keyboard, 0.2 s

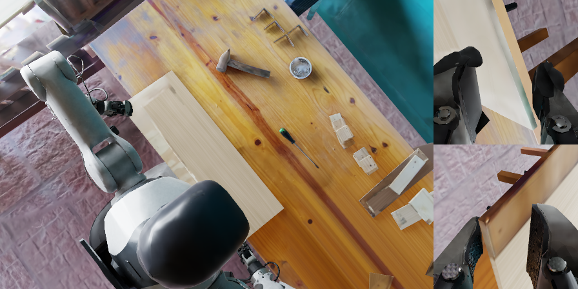R 100 1419 -236, -49 59 64, -22 -79 57, 31. L -332 1419 276, 70 71 4, -70 70 -15, 32. Camera 1456, 2 99 10, 100 -2 0

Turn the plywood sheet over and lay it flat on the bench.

R> d4 r23 w5 e1 j7 x14 L> d4 r24 w4 k3 q1 x11
